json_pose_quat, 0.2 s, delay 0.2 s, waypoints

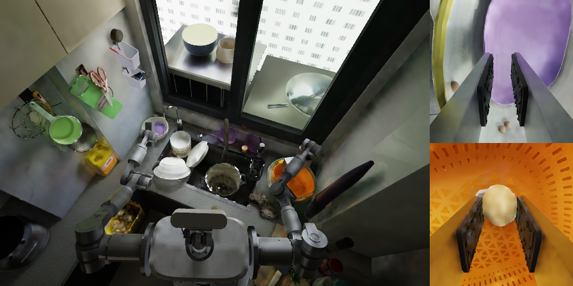R 524 -558 272, -16 -3 -99, 18 -98 0, 25. L 830 405 246, 55 2 -83, 83 3 55, 14. Camera -113 -35 1638, 54 -1 -84, 2 -100 2
{"right": {"position": [0.524, -0.558, 0.272], "rotation": [0.007, 0.993, 0.089, -0.084], "gripper": 0.025}, "left": {"position": [0.830, 0.405, 0.246], "rotation": [0.200, 0.665, 0.688, 0.208], "gripper": 0.014}}

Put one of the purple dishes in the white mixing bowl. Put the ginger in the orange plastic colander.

{"right": {"position": [0.524, -0.558, 0.264], "rotation": [0.006, 0.992, 0.090, -0.084], "gripper": 0.042}, "left": {"position": [0.829, 0.404, 0.244], "rotation": [0.199, 0.666, 0.689, 0.207], "gripper": 0.012}}
